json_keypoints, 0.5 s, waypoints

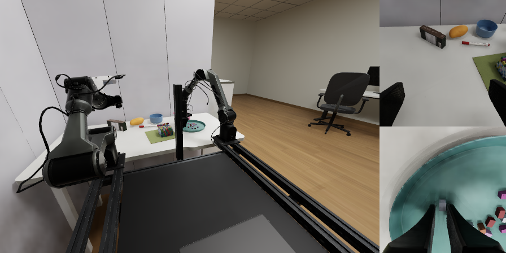R 349 -167 16, -3 -1 -100, 36 -93 0, 14. L 111 288 272, 86 -9 -51, -7 -100 5, 100. Camera -613 165 442, 85 -34 -39, -37 -93 0
{"right": {"points": [353.0, -166.2, 136.3, 343.1, -151.5, 16.4, 355.4, -182.9, 16.3]}, "left": {"points": [7.9, 298.6, 333.3, 106.5, 228.5, 275.5, 115.0, 347.9, 269.4]}}

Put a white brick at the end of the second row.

{"right": {"points": [314.7, -183.7, 135.8, 340.0, -152.8, 21.5, 352.3, -184.2, 20.7]}, "left": {"points": [7.9, 298.6, 333.3, 106.6, 228.5, 275.6, 115.1, 347.8, 269.4]}}
